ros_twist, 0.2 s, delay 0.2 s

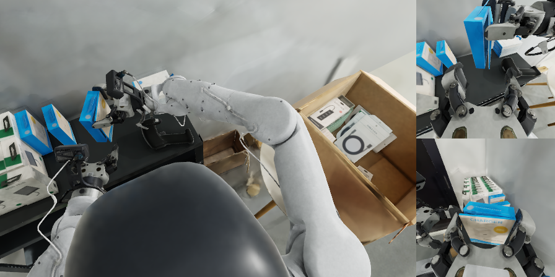R 607 52 458, 29 96 3, 96 -29 1, 112. L 517 82 398, 90 -38 -21, -39 -92 0, 85. Camera 77 -36 1081, 41 -22 -88, -48 -88 0

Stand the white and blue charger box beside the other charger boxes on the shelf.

right_twist: {linear: {x: 0.000, y: 0.000, z: 0.000}, angular: {x: 0.00, y: 0.00, z: 0.00}}
right_gripper: {position: 0.102}
left_twist: {linear: {x: 0.058, y: -0.019, z: -0.014}, angular: {x: 0.00, y: 0.00, z: 0.00}}
left_gripper: {position: 0.085}
